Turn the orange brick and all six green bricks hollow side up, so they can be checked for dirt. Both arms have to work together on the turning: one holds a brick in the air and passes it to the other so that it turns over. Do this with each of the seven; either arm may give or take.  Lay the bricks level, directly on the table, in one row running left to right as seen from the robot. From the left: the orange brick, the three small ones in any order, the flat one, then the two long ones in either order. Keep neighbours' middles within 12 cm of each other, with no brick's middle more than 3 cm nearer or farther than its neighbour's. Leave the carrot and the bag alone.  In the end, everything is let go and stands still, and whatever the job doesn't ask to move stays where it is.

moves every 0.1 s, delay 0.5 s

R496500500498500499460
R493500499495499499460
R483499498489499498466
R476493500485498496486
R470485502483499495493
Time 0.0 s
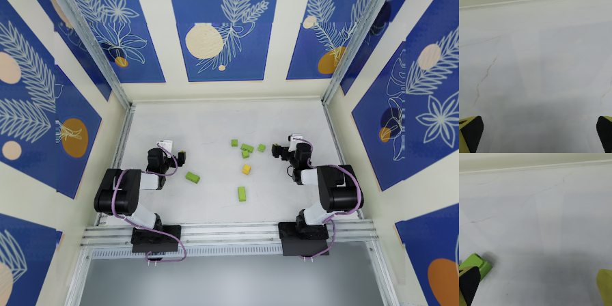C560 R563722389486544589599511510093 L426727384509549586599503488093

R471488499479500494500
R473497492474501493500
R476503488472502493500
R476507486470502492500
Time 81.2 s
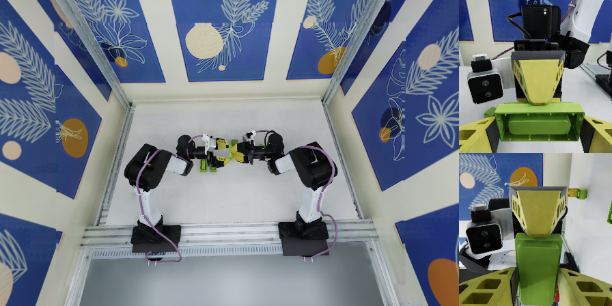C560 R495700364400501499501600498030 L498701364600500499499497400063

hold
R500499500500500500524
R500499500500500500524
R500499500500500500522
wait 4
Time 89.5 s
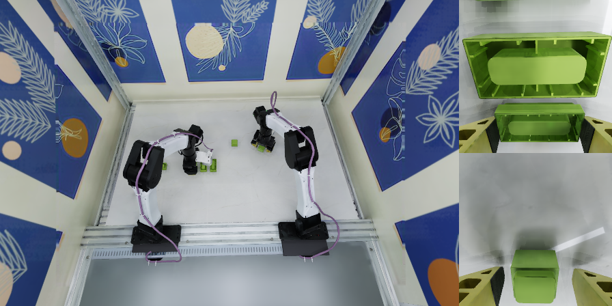C560 R537740392500600498589499455054 L450740367499600498502498400063

R500500499500500500465 L499501499499500500521
R500499499500500500471 L499498499
R500499499500500500471 L500497499
R500499499500500500471 L500497499
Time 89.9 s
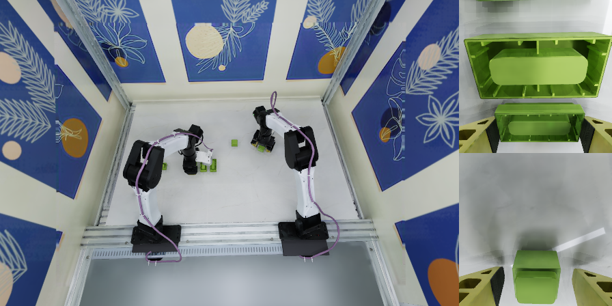C560 R537740393500600499589499455045 L451740367499600499502499400063

L500497499
L500496499
R500498499 L500487499
R500496499 L500477499
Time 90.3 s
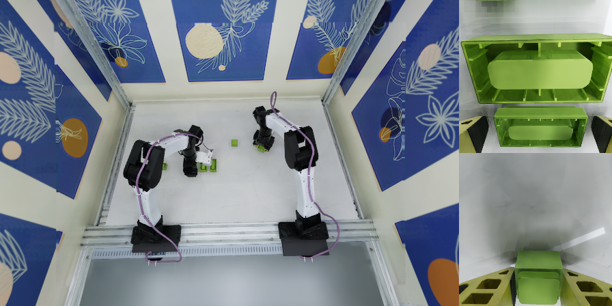C560 R537740393500600499589499455030 L451741367499600499502499400085

R500485499 L501464499500500498500
R499474499 L503453499500500496500
R495464496501499505490 L507452497501500490500
R491454495502498509490 L512455496501500484500
R485452493505496516490 L515464493500501479500
R481452490507495522490 L517470494500501477500
R478458487508493525490 L520472495500502475500
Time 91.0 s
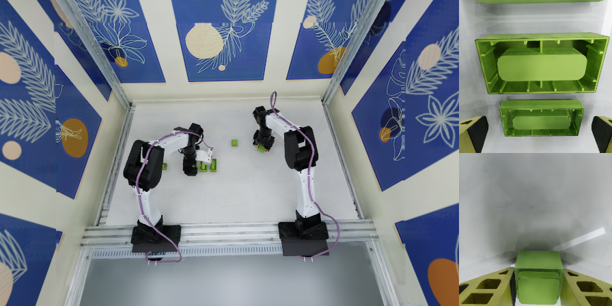C560 R537740392500600498589499455031 L451738367498600498502498400085

R474464491510492527490 L523473495501502473500
R473467497512493529490 L523474494502502472500
R473466499513493530490 L524475495503503472500
R472463501514493531490 L526474499504503471500
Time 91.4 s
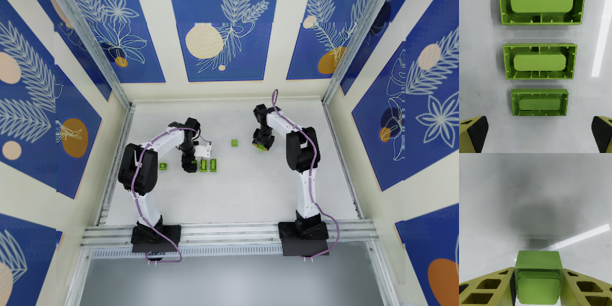C560 R534734390493600498589505456031 L453729367510600498503498400085

R470460502515492532490 L527472502506503470500
R469459502516492532490 L526472503506502470500
R469459502516492532490 L526470502507502470500
R470458502517492532490 L526468503508502469500
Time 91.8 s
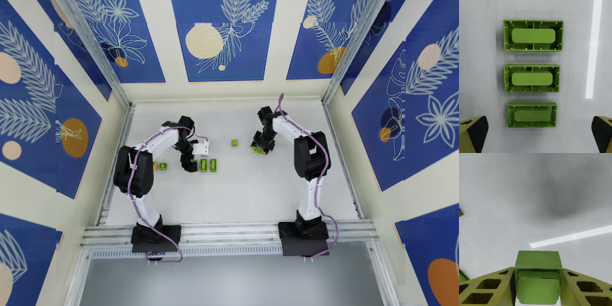C560 R528729382472596498588525460031 L458725365529595495504494400085

R470456502517493533490 L526467503508502469500
R471454502517493533490 L526467504508502469500
R471452502517493533490 L525466504508501469500
R471451502517493534490 L525465504508501469500
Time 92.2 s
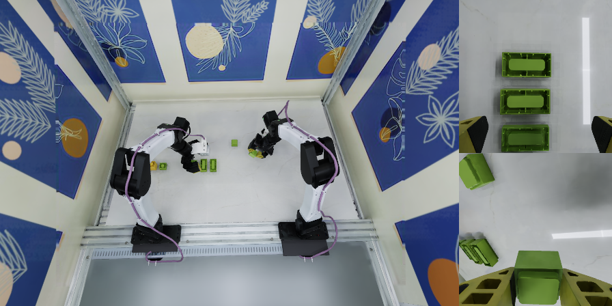C560 R522725376448586500580548464031 L463722364550587494503491400085

R471451500517493534490 L524463504508500469500
R471450499517493534490 L523461505508500468500
R472447499518493534490 L522461504508500468500
R470444498519493534490 L521459505508500468500
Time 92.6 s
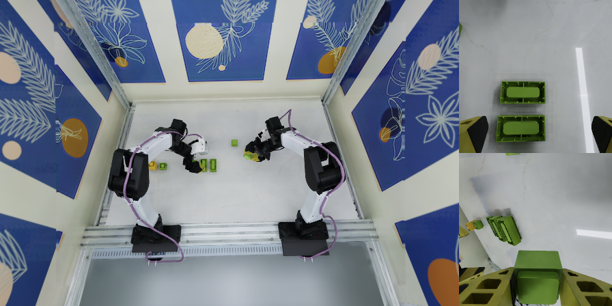C560 R514721372428570502566569471031 L469719363568573494501490401085

R470442496520492535490 L521458505508500468500
R472441496520492534490 L521456505509500468500
R474442497521492533490 L521455504509501469500
R480451499518493527490 L521452503510502469500
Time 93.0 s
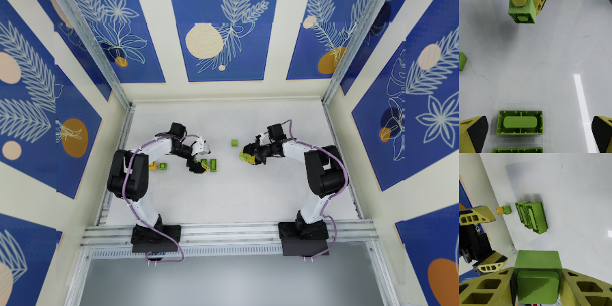C560 R508718368413549504547585475031 L475717362583556495501490400085

R485458497516494522490 L522450502512504469500
R492462498515495516490 L522455499512504472500
R496466500514496512490 L523463496510504475500
R499473501513497508490 L524469493509505480500
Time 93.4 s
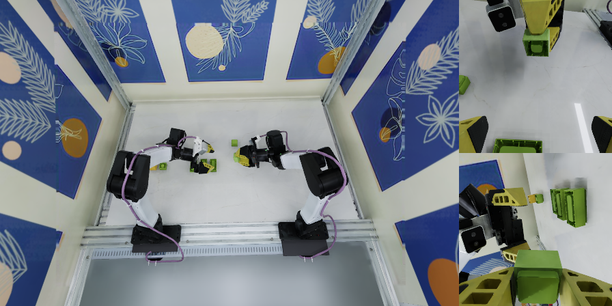C560 R501712365403524504523596483031 L479714363593535499504488401085

R500481500510498505490 L526469491510504484500
R500485501509498504490 L524470491510504488500
R500487501508498504490 L519473494510501492500
R500488501508499503490 L513480499509499494500
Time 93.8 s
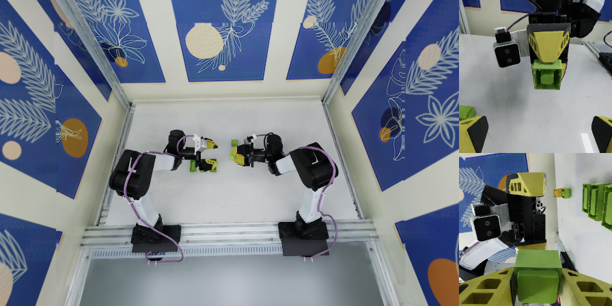C560 R496706364400507502507599488031 L485708366599515503505490401085

R500491502506499502490 L511485503508498496500
R500494503504500501490 L510487504507498496500
R500495503503500501490 L511486505508498496500
R499496504 L511486505508498497500
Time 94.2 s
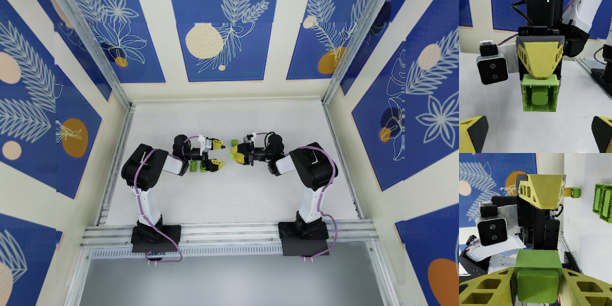C560 R496703364400503501503600492031 L493705363600504498498490401085

R499497503 L511486505508498497500
R500499502 L510486505508498497500
L507488505507498497500
L504489505506498497500
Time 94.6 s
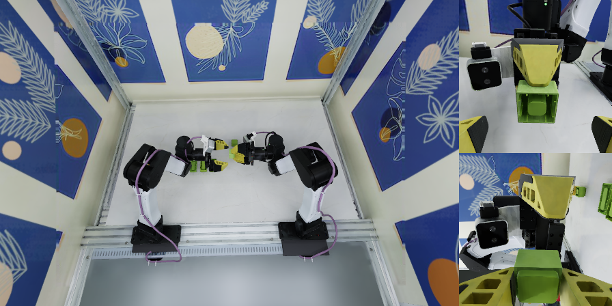C560 R496701363400501499501600496031 L496704362600502497498490400085

L503490505506498497500
L502489505506498497500
L502489505507498497500
L502488504507498497500
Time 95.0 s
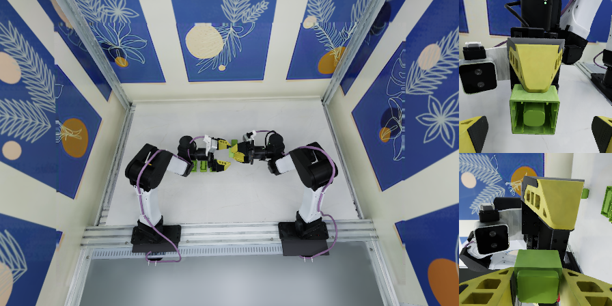C560 R496700364400500499500600498031 L499703362600502497497492400085

L502489503507499497500
L502490502506499497500
L501493501504500498500
L500496501
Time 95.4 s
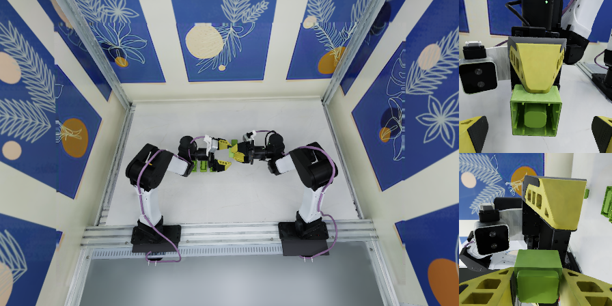C560 R496700364400500499500600498031 L499703363600502498498491400085

hold
hold
hold
hold
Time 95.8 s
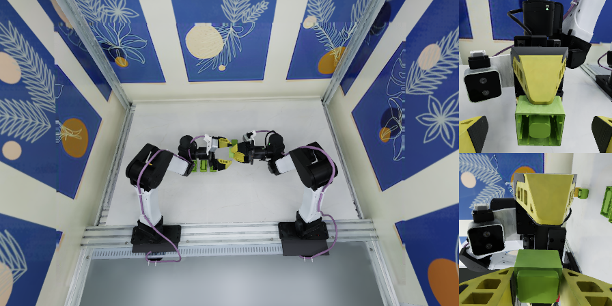C560 R496700364400501499501600498031 L500701364600500499499496400085

L500501500499500500460
L500501500499500500460
L500501500499500500460
L500501500500500501460
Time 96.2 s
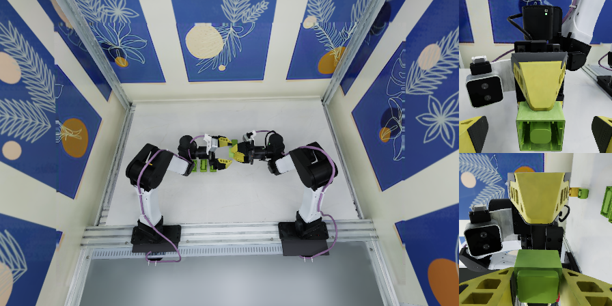C560 R496700364400501499501600498031 L500700364600499499499498400085

L500501500500500501464
L500501500500500500471
L500501500500500500471
L500501500500500500471
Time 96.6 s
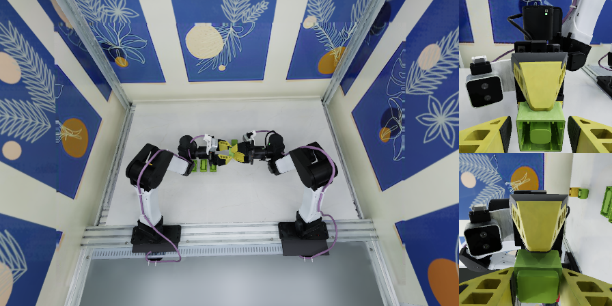C560 R496700364400501499501600498031 L500700364600499499499498400041

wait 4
R500500500500500500524
R500500500500500500524
R500500500500500500521
hold
hold
hold
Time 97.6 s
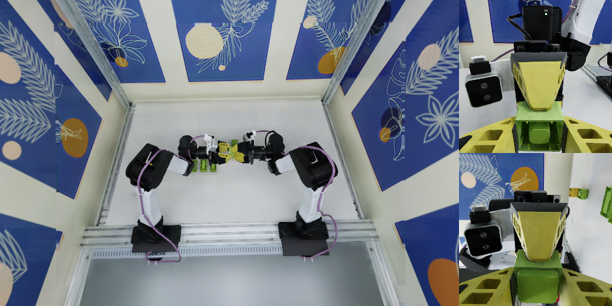C560 R496700364400501499501600498032 L500700364600499499499497400031

R502500500 L497498500
R504500500 L495498500
R509502502500501497500 L486500500501500503490
R515504505501501494500 L478502499501500506490
R515507510502502487500 L469507500500500513490
R511505512504503483500 L464509496499501518490
R505504514506502479500 L465515491498503523490
R504513515504504475500 L466521489496504526490
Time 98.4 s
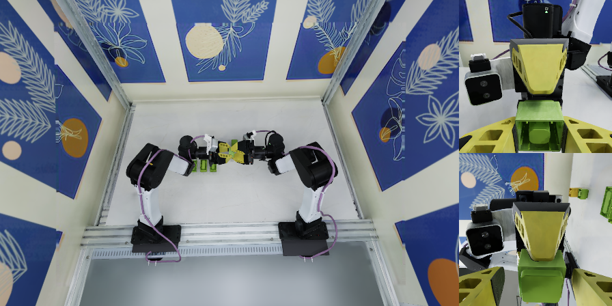C560 R496700364400501499501600498053 L500701364600500499499497400031

R505523515502506471500 L465527486494505529490
R506527513501506469500 L461528484493504531490
R506525512502506469500 L457526482494503533490
R505524512502505469500 L455523480494503534490
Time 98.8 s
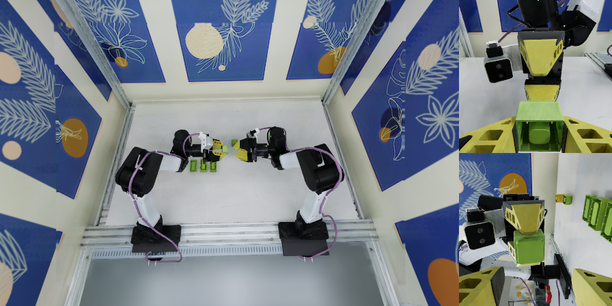C560 R499702368401511502511599501053 L492701368599510504504501400031

R505526512502505469500 L455522477494503533490
R506529513501506468500 L457520476493503531490
R507531513500506468500 L459519477493503530490
R508529514501506468500 L460516480494502529490
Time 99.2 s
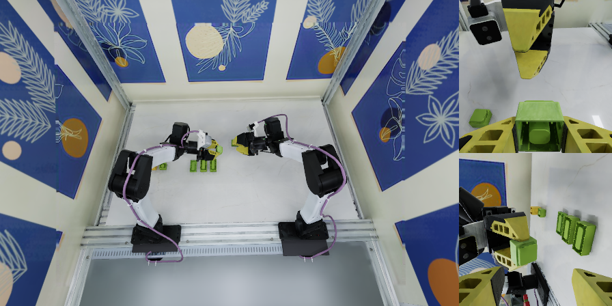C560 R500705376406534508535594505053 L485707370594533504503502400031

R509527515502506469500 L460515482494502528490
R510525516502507468500 L459515483493501528490
R511524516502507468500 L459515484493500528490
R512523516502507468500 L459516485493500528490
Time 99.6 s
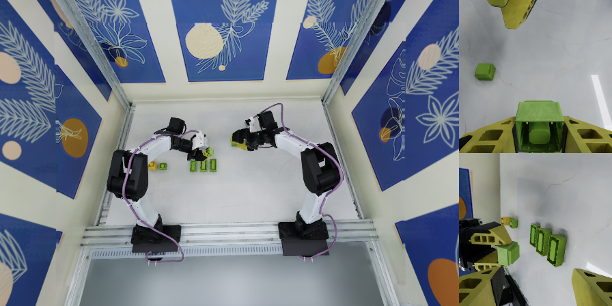C560 R499709382419557514558581507053 L473714370580560504502503400031

R513523515502507468500 L459518484492500528490
R514523515502507468500 L459518484492500528490
R515521514502507468500 L461518484492500528490
R516519512502506470500 L464517483492500526490
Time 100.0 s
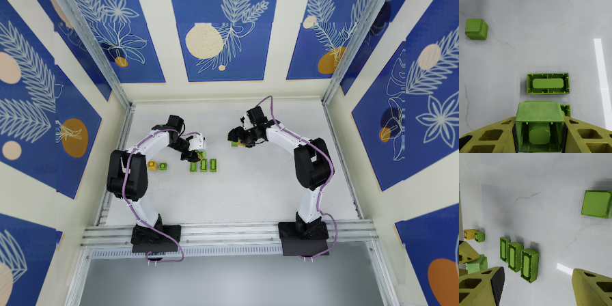C560 R499715388438576520578562507053 L464718370560580504501504400031

R517515508502506474500 L470513483492501521490
R517513505501505478500 L476510482492501518490
R516510503501505480500 L479508482492501515490
R513508503501504483500 L482506482492501513490
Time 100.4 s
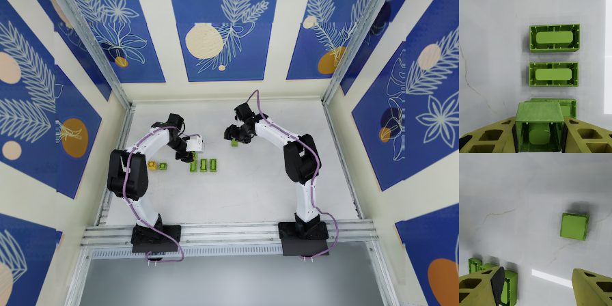C560 R498720395460588526592540505053 L453722371537593506502505400031

R512507502501504484500 L484506482491501512490
R511507501500504485500 L486506482491501511490
R510505500500503488500 L490504482491501508490
R510506499500503488500 L489503481491501508490
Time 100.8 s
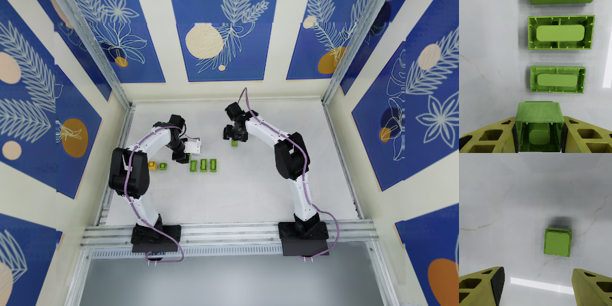C560 R499724399479593530598521502053 L445726372517598506503506400031

R510506499500503488500 L489503481492500508490
R509505499500503489500 L490503481492500507490
R508504497500503490500 L492503480491500505490
R509503496499503492500 L494503480491500504490
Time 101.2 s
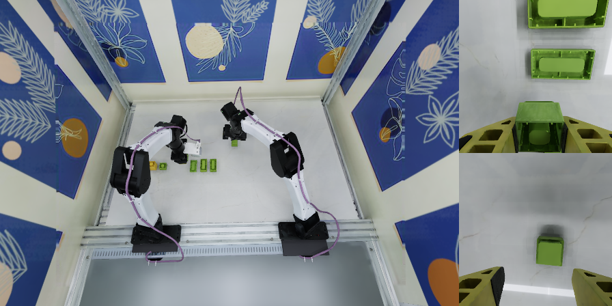C560 R499726401489594532599511501053 L441728372507600506502506400031

R508502496499503493500 L495503480491500503490
R508502496500503494500 L496502480491500503490
R508503496499503494500 L496502479491500502490
R506503496499502495500 L497502481491500502490
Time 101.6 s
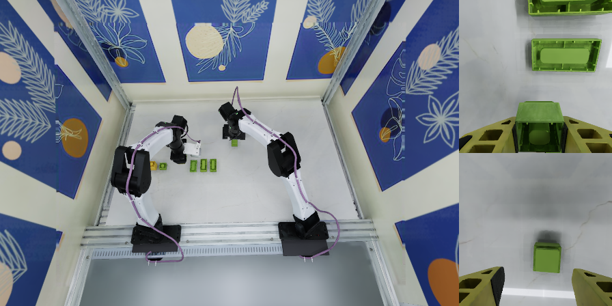C560 R500727403494594533600506501053 L440728372503600506502506400031

R504503497499502497500 L497501484493500502490
R502501498 L498501488495500501490
L499500493497500500490
L499500496
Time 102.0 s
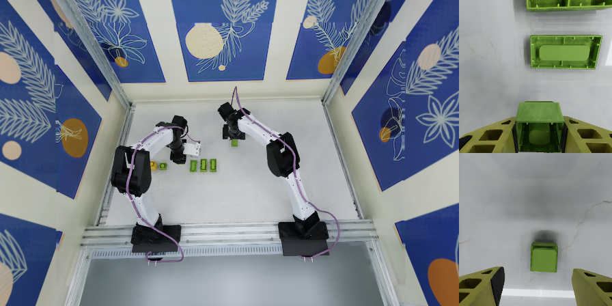C560 R500727403497594533600503500053 L439729372501600505502505400031

hold
hold
hold
hold
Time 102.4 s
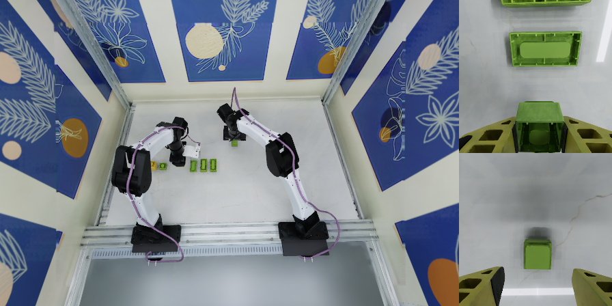C560 R502728402501595532600499498053 L438729368499600499501499400031

R500502500 L500505500
R500506500 L500510500
R500514500 L501519500
R500521499 L501527500
R499522500 L502529503
R498521503 L502524506503500499490
R497521504 L503516509504500499490
R497520504 L503512509505500499490
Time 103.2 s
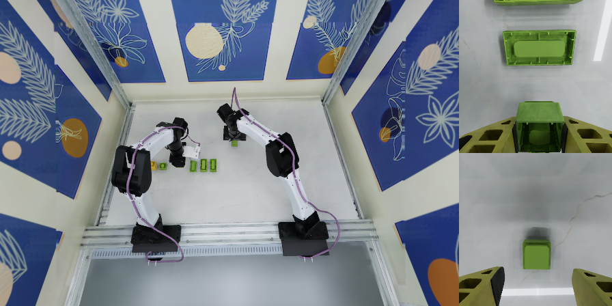C560 R502728401502595532600499498053 L438730367499600498501498400031

R497520503 L503511508504500499490
R498519503 L502512506503500499490
R498516502 L502511506
R498515502 L502509505
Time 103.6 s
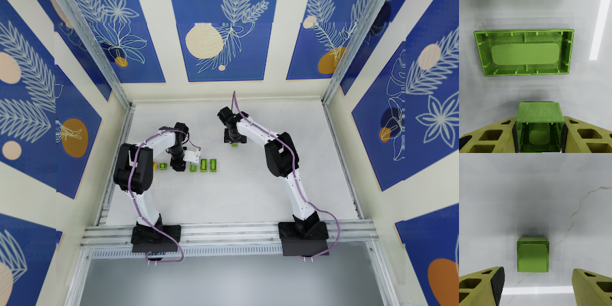C560 R503732400503595531600498498053 L437736365498600495501495400031

R498516502 L502508504
R499516502 L502507504
R499514501 L502507504
R499512501 L502506504
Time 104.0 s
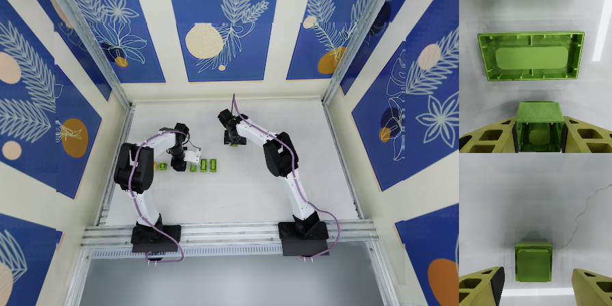C560 R503736401502595531600498498053 L438738366498600496501496400031

R499510501 L502505504
R499509501 L502504503
R499510501 L501502502
R500508501
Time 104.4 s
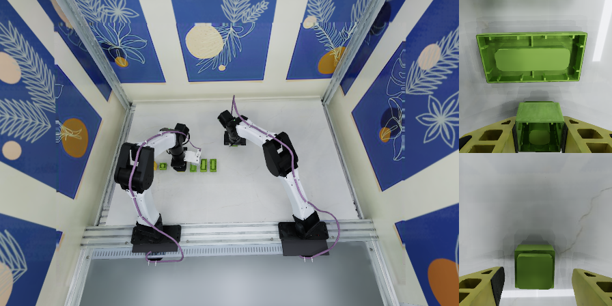C560 R502738401502595532600498498053 L438738366498600496501497400031

R499505501
hold
hold
hold
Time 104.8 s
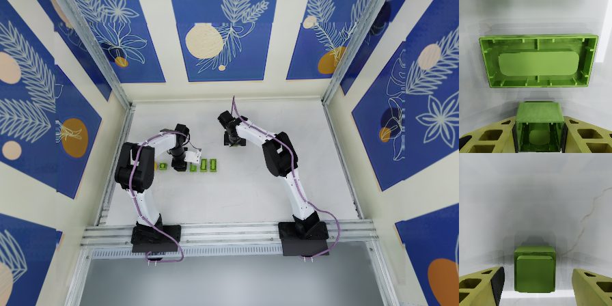C560 R502739401502595532600499498053 L438740367499600498501498400031

hold
hold
R500500499500500500460 L501500499500500500536
R501500499500500500460 L500500499500500500536
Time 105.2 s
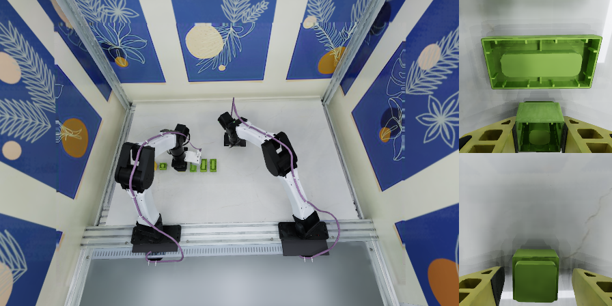C560 R502740401502595532600499498053 L438740367499600499501499400031

R500500499500500500465 L501500500500500500530
R500499499500500500471 L500499500
R500500499500500500471
R500500499500500500471
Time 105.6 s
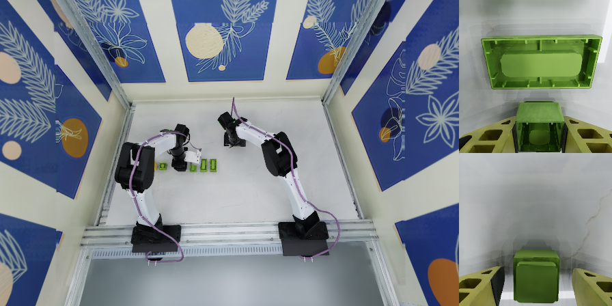C560 R502740401502595532600499498044 L438740367499600499501499400033

hold
L500498501
L500498501
R501498499 L500488501
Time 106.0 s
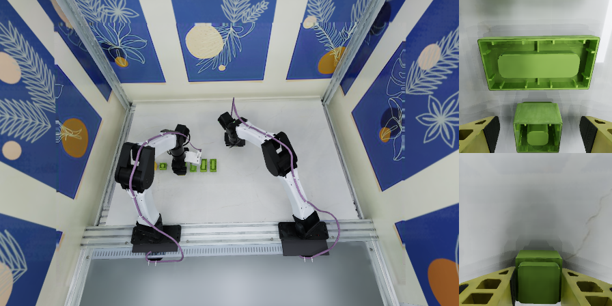C560 R502740401502595532600499498031 L438740367499600498501498400066

R501496499 L500479501
R500485499 L503465500500500498500
R500473498500500501490 L505452501500500495500
R499462494500500506490 L512451499501500489500
R498452491500500511490 L517456496500500483500
R496448486501500519490 L521466492499500479500
R495448482502500526490 L524471493498500476500
R493454483502500530490 L525472496499501474500
R488457490504501533490 L527471497501501473500
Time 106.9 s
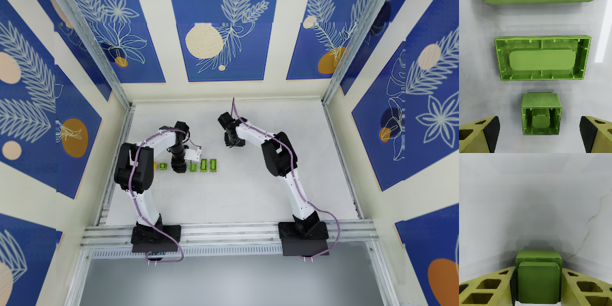C560 R502740401502595532600499498031 L439734368500600499501499400066

R483458494506501535490 L528470497502502472500
R480456493506500536490 L529469497502502471500
R479452493507500537490 L529471498503502471500
R478449495508500538490 L529473499503502471500
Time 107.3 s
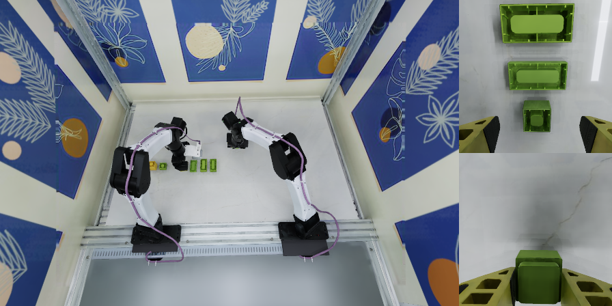C560 R503733393490595528599510499031 L445728367518598498502497400066

R479448495508500538490 L529472501505502471500
R479447495508499538490 L529470503506502470500
R479446495508499538490 L529469504507501469500
R480444494509499538490 L529468504507501469500
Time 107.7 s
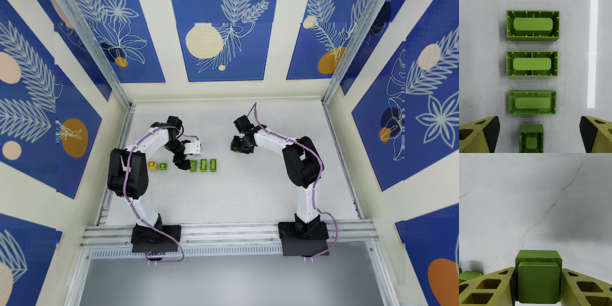C560 R504730385467591527594535495031 L453723365540592496503494400066

R481443494509499538490 L529467504507500469500
R482441494510498538490 L528465506507500469500
R483439494510498539490 L528464506507499469500
R484437493511498539490 L528463506507499469500
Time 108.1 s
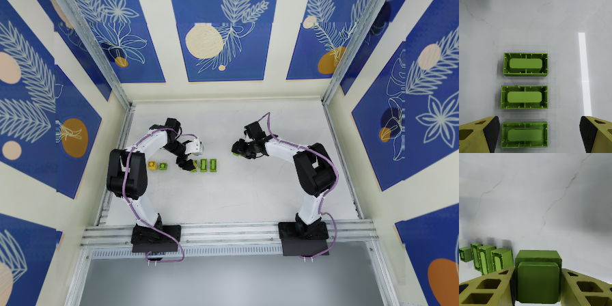C560 R502726379444578528580560492031 L460720364560580494501491400066

R484436492512498539490 L528462505506499469500
R485433491512498539490 L529460506507500468500
R487432491513498538490 L530459506508501468500
R488433490513497537490 L530457505508501468500
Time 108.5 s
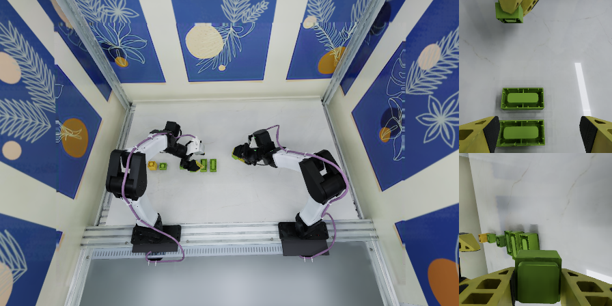C560 R501722372426560530559580489031 L468717363578563495500492400066

R490442493513497531490 L528455506509501468500
R490451493511496525490 L527451507511502468500
R492457495511496517490 L527452507512502471500
R493462497511496512490 L528459504510503473500
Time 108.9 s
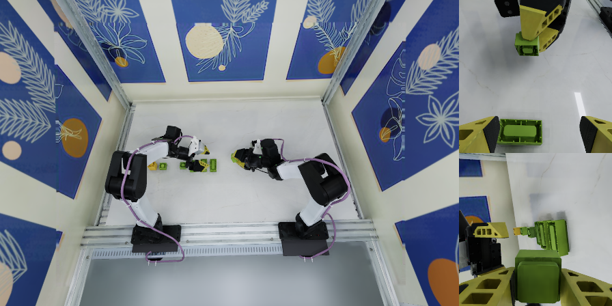C560 R499717367413536533533593487031 L475714362591542498502490401066

R495470498509497509490 L529468499508503479500
R495476498508497506490 L529470497508503483500
R496480498507497505490 L527471496509502487500
R496482499507497504490 L521474500510500491500
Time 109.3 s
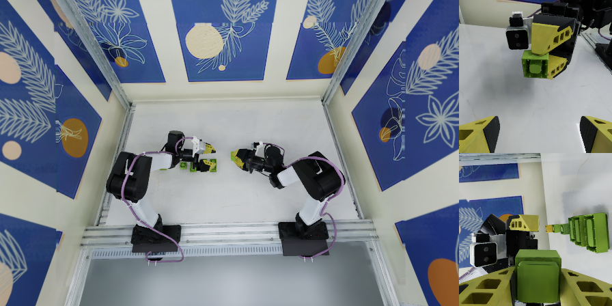C560 R498709365408513536510599489031 L482709363598521501503490401066

R496483499506497504490 L513479506509497494500
R497487500505498503490 L511485509508496496500
R497490501503499502490 L510488511507496497500
R498493502 L511489511507496497500
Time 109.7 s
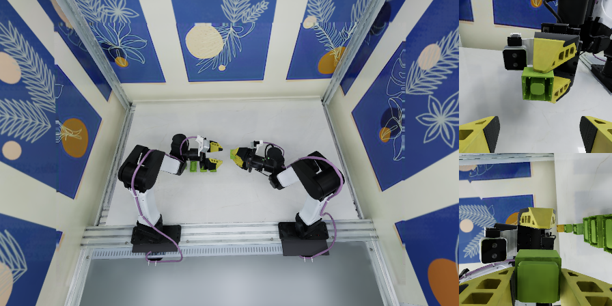C560 R497705365407507536505600492031 L491706363600506498498489401066

R498495502 L511489512507496497500
R499496502 L510490512506496497500
R500498501 L510489512506496497500
L507489512506496497500
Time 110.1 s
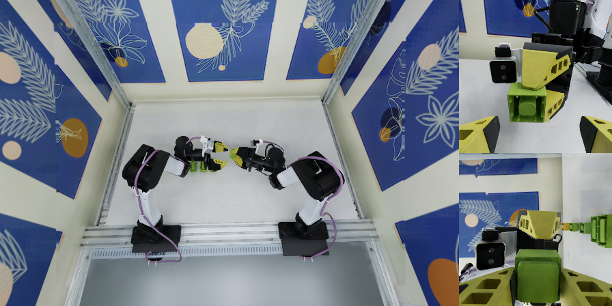C560 R496702364406503534502600496031 L495703361600502495496491400066

L505489512506496497500
L503490512506496497500
L503490512506496497500
L503490511507496497500
